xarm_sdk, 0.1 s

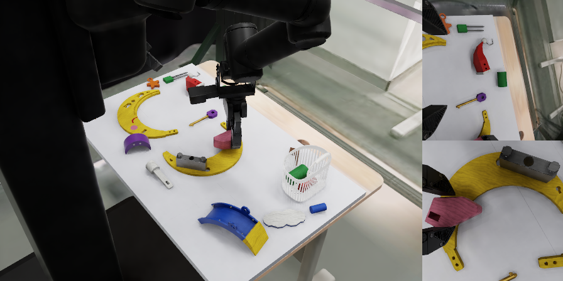R 310 -12 30, 0 0 -100, 48 88 0, 51. L 244 267 177, 55 -15 -82, -26 -97 0, 107. Camera -320 -720 898, 45 58 -68, 79 -61 0
right.set_servo_cartesian([310.3, -11.8, 30.2, -179.9, 0.3, 151.2])
right.set_gripper_position(402)
left.set_servo_cartesian([244.1, 267.3, 176.8, 179.7, -35.0, -15.0])
left.set_gripper_position(840)

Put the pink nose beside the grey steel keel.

right.set_servo_cartesian([310.1, -10.7, 28.5, -180.0, 0.2, 151.2])
right.set_gripper_position(77)
left.set_servo_cartesian([244.2, 267.5, 176.8, 179.7, -35.0, -15.0])
left.set_gripper_position(846)
